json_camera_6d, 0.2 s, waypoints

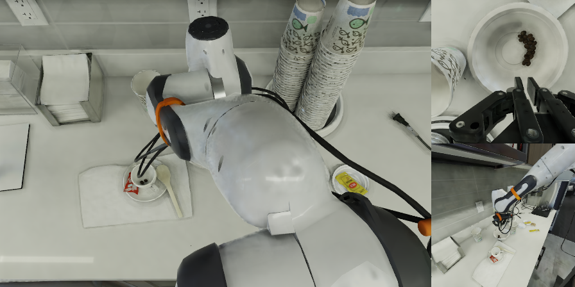R -7 -47 914, 2 45 89, -85 -47 25, 14. Camera 893, -1 -45 -89
{"arm": {"position": [-0.007, -0.047, 0.914], "rotation": [-0.527, 0.763, -0.373, -0.850, -0.465, 0.248], "gripper": 0.014}}

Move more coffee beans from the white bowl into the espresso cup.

{"arm": {"position": [-0.007, -0.049, 0.925], "rotation": [-0.543, 0.755, -0.369, -0.840, -0.479, 0.255], "gripper": 0.015}}
